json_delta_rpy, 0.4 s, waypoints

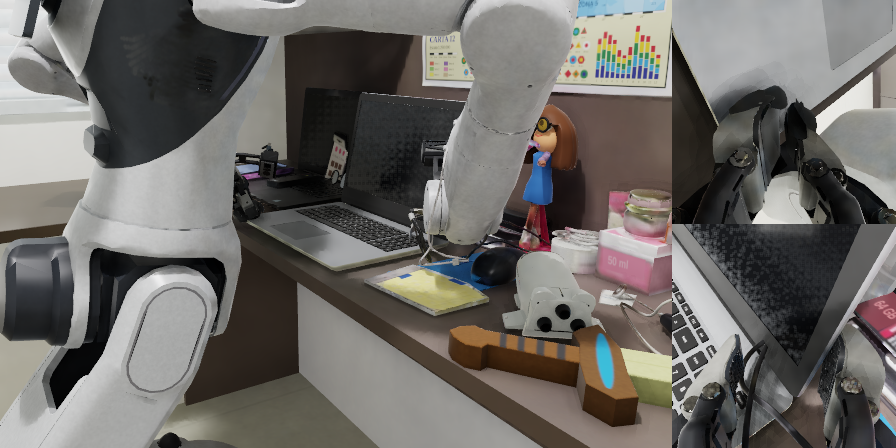R 426 -95 59, 56 78 -29, 81 -59 1, 51. L 183 211 27, 24 -71 -67, -21 -71 68, 0. Camera -280 -885 337, 50 82 -27, 86 -52 0

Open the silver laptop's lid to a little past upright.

{"right": {"position": {"x": 2.8, "y": -11.7, "z": 4.8}, "rotation": {"roll": 0.3, "pitch": 0.3, "yaw": 1.1}, "grip": 0.42}, "left": {"position": {"x": -0.1, "y": 3.1, "z": 4.2}, "rotation": {"roll": 0.5, "pitch": 0.3, "yaw": 0.3}}}
